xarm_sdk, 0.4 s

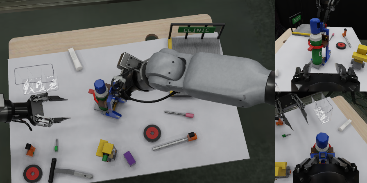R 523 46 179, 20 46 -86, 90 -43 -1, 20. L 503 203 124, 7 -86 -50, -100 -9 0, 61. Camera 107 29 1270, 35 -5 -94, -14 -99 0
right.set_servo_cartesian([523.1, 46.1, 179.1, -179.1, -30.2, 64.3])
right.set_gripper_position(194)
left.set_servo_cartesian([502.7, 203.3, 124.4, 179.8, -60.1, -84.8])
left.set_gripper_position(591)

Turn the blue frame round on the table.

right.set_servo_cartesian([523.5, 50.0, 183.0, -179.4, -30.7, 47.2])
right.set_gripper_position(0)
left.set_servo_cartesian([502.7, 203.2, 124.5, 179.9, -60.2, -84.9])
left.set_gripper_position(595)
